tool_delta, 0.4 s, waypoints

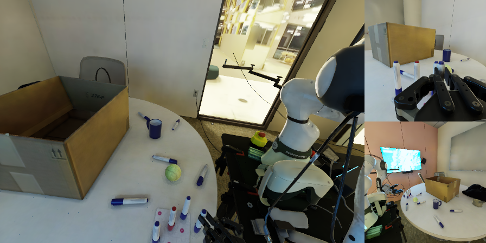R 122 431 202, -64 -4 77, 77 -1 64, 17. Camera 553, 7 53 85, 99 -14 0

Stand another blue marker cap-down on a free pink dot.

R494489512500499500483
